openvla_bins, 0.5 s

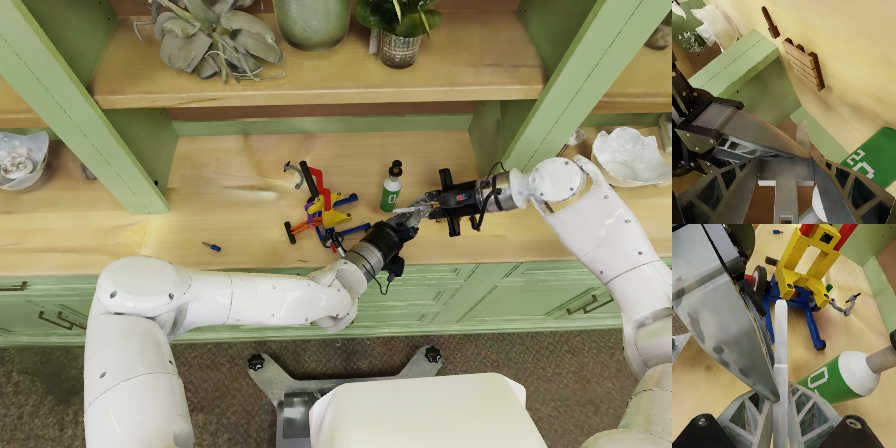R 182 -33 849, -76 15 63, -14 -99 6, 8. L 166 -26 831, 64 -56 53, -56 13 82, 37. Camera 809, 0 -50 -87

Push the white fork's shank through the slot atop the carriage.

128 128 128 128 128 128 0 128 128 128 128 128 129 155
